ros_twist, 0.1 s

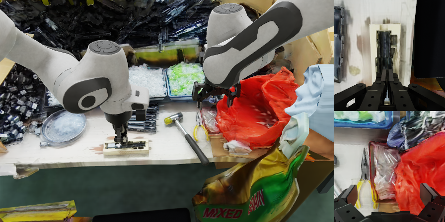R 495 -205 85, 0 -1 -100, 0 -100 1, 85. L 411 87 54, -1 1 -100, -100 6 1, 1. Camera -124 -13 727, 69 -4 -72, -8 -100 -2

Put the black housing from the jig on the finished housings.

right_twist: {linear: {x: 0.000, y: 0.000, z: 0.000}, angular: {x: 0.00, y: 0.00, z: 0.00}}
right_gripper: {position: 0.085}
left_twist: {linear: {x: -0.001, y: 0.004, z: -0.006}, angular: {x: 0.00, y: 0.00, z: 0.00}}
left_gripper: {position: 0.000}
